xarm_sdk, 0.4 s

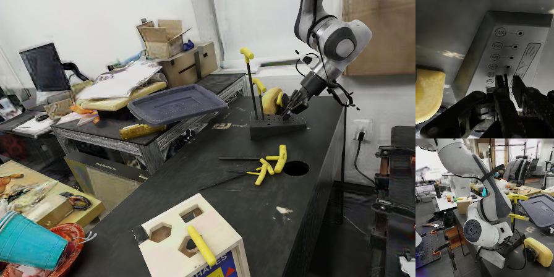R 497 -287 45, 64 28 -72, -40 91 0, 16. Camera 231 539 463, 54 -70 -47, -84 -50 -22
arm.set_servo_cartesian([497.0, -287.3, 45.4, 179.8, 44.0, -156.3])
arm.set_gripper_position(151)

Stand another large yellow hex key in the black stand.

arm.set_servo_cartesian([472.9, -289.0, 78.7, 179.0, 43.8, -158.1])
arm.set_gripper_position(148)
